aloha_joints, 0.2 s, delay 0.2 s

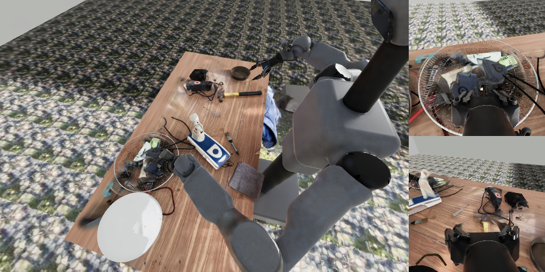R joints -132 53 110 121 49 -33 -52, 293 -462 208, 76 28 -59, 35 -94 1, 88. L joints 154 44 -101 -87 -109 19 -26, 688 194 43, 67 -18 -72, -24 -97 1, 24. Camera 369 441 824, 13 -52 -84, -97 -25 0
[2.693, 0.761, -1.765, -1.512, -1.904, 0.335, -0.451, 0.27, -2.312, 0.924, 1.914, 2.119, 0.859, -0.571, -0.907, 1.00]

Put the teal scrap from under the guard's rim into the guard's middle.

[2.606, 0.461, -1.738, -1.846, -1.768, 0.304, -0.418, 0.27, -2.312, 0.924, 1.914, 2.119, 0.859, -0.571, -0.907, 1.00]
